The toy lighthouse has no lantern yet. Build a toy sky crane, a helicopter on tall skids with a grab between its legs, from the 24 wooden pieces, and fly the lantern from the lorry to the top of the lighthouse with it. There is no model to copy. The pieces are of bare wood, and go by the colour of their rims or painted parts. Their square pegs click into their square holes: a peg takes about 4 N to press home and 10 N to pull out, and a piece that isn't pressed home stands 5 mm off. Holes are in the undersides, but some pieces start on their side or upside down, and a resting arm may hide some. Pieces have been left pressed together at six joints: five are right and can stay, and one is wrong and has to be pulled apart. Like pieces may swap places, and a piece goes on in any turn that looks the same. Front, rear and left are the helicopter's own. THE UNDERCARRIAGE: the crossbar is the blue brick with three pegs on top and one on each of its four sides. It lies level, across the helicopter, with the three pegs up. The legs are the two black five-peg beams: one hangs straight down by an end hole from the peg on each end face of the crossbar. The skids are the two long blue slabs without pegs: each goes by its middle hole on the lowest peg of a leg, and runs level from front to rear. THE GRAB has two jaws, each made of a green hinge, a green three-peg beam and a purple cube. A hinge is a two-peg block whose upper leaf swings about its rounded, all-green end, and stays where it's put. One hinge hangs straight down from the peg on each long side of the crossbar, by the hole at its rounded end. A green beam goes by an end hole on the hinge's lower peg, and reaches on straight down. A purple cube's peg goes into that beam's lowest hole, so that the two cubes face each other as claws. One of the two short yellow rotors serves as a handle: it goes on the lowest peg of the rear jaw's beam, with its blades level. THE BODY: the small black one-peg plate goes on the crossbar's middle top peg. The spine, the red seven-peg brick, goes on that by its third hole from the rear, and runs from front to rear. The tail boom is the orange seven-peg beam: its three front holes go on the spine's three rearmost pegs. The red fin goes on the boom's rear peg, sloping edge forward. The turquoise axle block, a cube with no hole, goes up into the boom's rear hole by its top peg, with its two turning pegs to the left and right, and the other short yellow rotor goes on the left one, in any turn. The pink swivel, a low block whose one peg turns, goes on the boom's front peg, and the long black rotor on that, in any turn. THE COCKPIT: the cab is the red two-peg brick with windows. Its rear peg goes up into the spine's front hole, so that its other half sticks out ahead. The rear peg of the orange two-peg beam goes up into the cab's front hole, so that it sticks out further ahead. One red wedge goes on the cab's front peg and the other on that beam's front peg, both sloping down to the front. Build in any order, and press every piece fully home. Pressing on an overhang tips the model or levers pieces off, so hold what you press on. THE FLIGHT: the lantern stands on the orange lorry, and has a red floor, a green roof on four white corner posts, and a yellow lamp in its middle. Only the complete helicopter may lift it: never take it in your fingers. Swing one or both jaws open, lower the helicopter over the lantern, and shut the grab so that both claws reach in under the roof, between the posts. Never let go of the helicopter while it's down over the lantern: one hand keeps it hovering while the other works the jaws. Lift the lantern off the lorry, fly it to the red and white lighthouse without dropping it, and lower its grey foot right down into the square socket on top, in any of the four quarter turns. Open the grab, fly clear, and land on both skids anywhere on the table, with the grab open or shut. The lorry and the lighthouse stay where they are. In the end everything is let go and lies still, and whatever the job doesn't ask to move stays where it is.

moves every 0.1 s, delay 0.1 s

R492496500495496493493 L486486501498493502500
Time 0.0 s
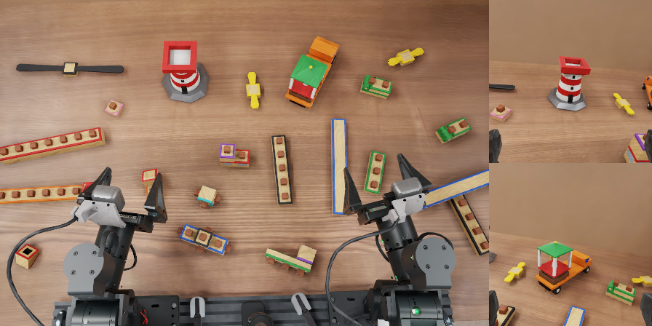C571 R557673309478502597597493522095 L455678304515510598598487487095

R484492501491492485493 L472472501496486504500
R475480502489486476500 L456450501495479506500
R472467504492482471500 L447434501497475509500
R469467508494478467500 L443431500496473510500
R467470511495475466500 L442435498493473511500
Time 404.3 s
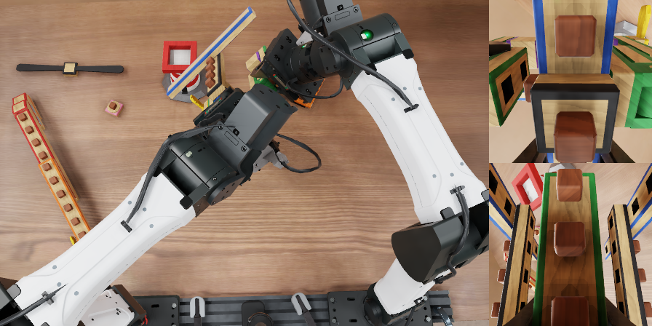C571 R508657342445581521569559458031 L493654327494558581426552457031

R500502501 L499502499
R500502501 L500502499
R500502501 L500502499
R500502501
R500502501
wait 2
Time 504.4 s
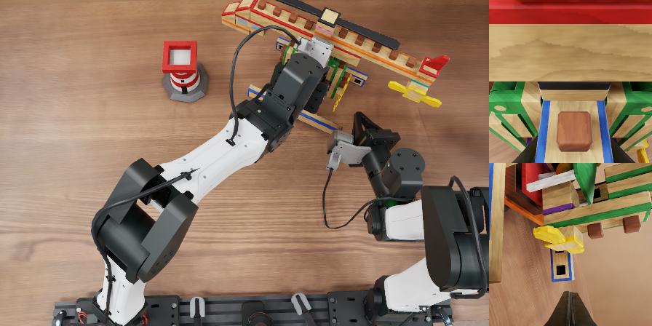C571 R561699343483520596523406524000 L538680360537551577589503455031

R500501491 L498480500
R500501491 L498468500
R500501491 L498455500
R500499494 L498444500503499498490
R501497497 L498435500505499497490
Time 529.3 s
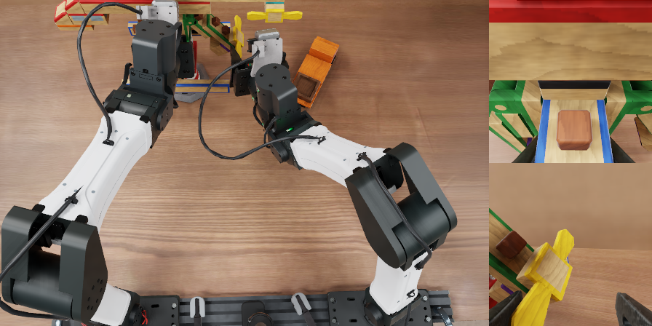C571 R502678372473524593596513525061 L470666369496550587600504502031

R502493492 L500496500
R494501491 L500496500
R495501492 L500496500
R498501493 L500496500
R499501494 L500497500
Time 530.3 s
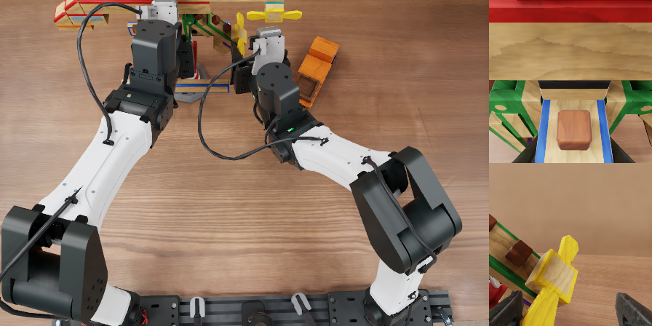C571 R502676372473522594596513524061 L469666369496550587600504502031

R502502497 L500497500
R501498498 L500497500
R500497499 L500497500
R500496499 L500497500
R500496499 L500497500
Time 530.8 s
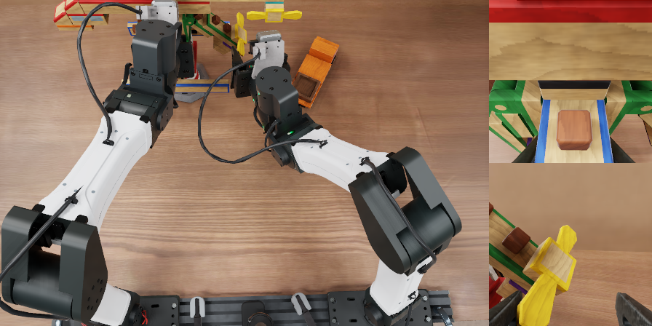C571 R503677371474523594596513523061 L469666369496550587600504502031

R500496500 L500497500
R500495500 L500497500
R500495500 L500497500
R500495500 L501498500
R500495500 L501498500
R500496500 L501498500
R500498500 L501498500
L501498500
L501498500
L501498500
R500498490 L500499500
R501497481 L500501500
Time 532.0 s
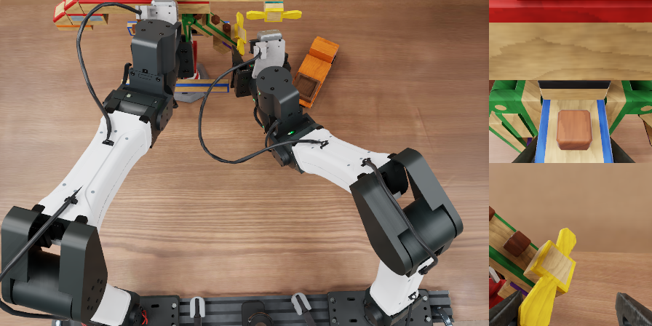C571 R503676371474523594596513523061 L469666369496549587600504502031

R504495471
R508495468 L500502500
R512496466 L499502500499500499490
R513496466 L499501500499501496490
R513496465 L498499500500501494490
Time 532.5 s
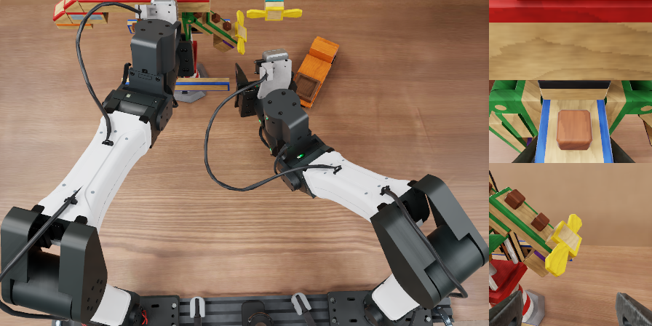C571 R505673358472522593596514525061 L469665370496549587600504502031

R513497466 L497497500500501491490
R509502478 L496497499500501490490
R506507491498501498500 L495499499500501489490
R503511499497501497500 L495501499500501489490
R503512500497501497500 L494504498499501490490
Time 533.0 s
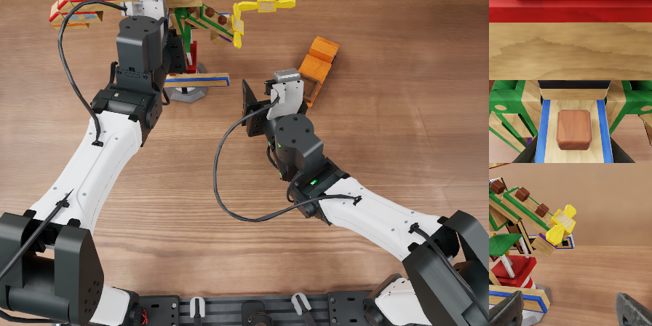C571 R508669348472519594596515526061 L467663370501547588600495501031

R502511500497501498500 L494508497497502492490
R502510500497501498500 L493508497498502494490
R502509500498501498500 L494507497498501496490
R502507501 L494506496498501497490
R501506501 L495505496498501498490
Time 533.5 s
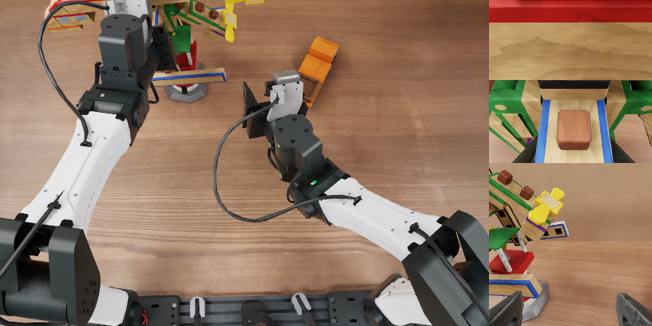C571 R508671347472521594596514525061 L463662370504546589599488502031

R501504501 L496505496498501498490
R500504501 L499508497497502498490
R500504501 L501510497497502498490
R500504501 L502510497497502499490
R500503501 L503511497497502499490
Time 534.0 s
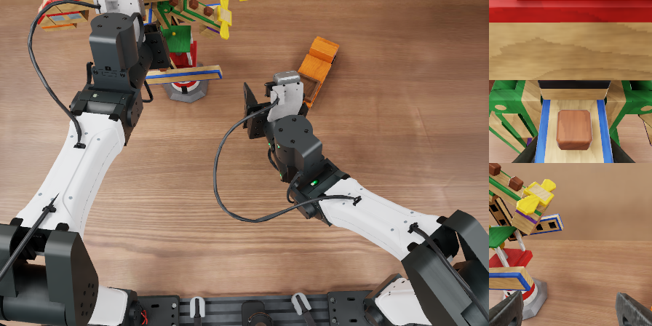C571 R508671347473522594596514525061 L461660370505545589599487502031

L502511497497501499490
L502511497497501499490
L505503496497501502490
L508494497497501505490
L508481498499501507490
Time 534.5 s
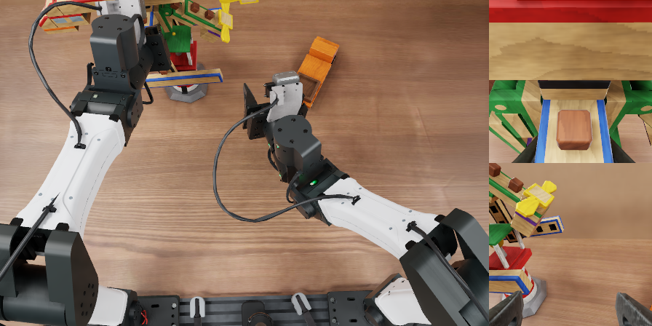C571 R508672347473522594596513525061 L461662369505548587599487501031

L507464502503500508490
L507446506507500506490
L506439506508500504490
L504440504508500503490
L504443503507500502490
